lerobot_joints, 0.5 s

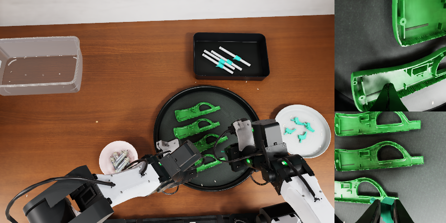R joints 11 56 27 -35 -16 0, 211 -162 86, 38 35 -86, 30 -92 -24, 14. L joints -57 95 39 -10 5 -74, 165 -38 20, 14 -40 -91, 25 -87 42, 0. Camera 21 28 897, 37 -1 -93, -4 -100 0
{"right_j1.pos": 10.9, "right_j2.pos": 55.8, "right_j3.pos": 26.8, "right_j4.pos": -34.6, "right_j5.pos": -15.6, "right_j6.pos": -0.3, "right_grip.pos": 15, "left_j1.pos": -57.3, "left_j2.pos": 95.2, "left_j3.pos": 39.1, "left_j4.pos": -9.5, "left_j5.pos": 4.6, "left_j6.pos": -74.2, "left_grip.pos": 0}

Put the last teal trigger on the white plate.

{"right_j1.pos": -19.9, "right_j2.pos": 68.1, "right_j3.pos": 38.0, "right_j4.pos": -39.4, "right_j5.pos": -5.2, "right_j6.pos": -0.4, "right_grip.pos": 0, "left_j1.pos": -57.5, "left_j2.pos": 86.5, "left_j3.pos": 37.7, "left_j4.pos": -10.3, "left_j5.pos": 4.8, "left_j6.pos": -74.4, "left_grip.pos": 0}
